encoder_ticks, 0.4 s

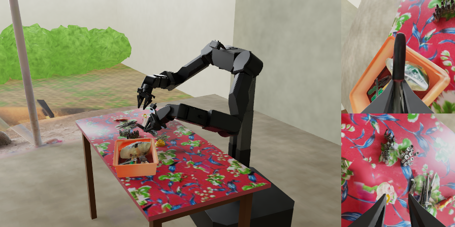R joints -46 32 48 -95 -45 1 76, 511 -138 152, 44 23 -87, 68 -72 15, 33. L joints 36 -25 -17 81 6 -50 -42, 577 194 142, 67 -37 -64, -74 -43 -52, 13. Camera 993 1686 795, -32 -88 -34, -94 34 0
1529,2417,2597,962,1532,2065,2914,33,2457,1760,1852,2970,2119,1477,1569,13

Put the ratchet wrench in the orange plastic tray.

1549,2423,2609,993,1601,1813,2930,34,2598,1783,1932,2652,2192,1546,1446,0
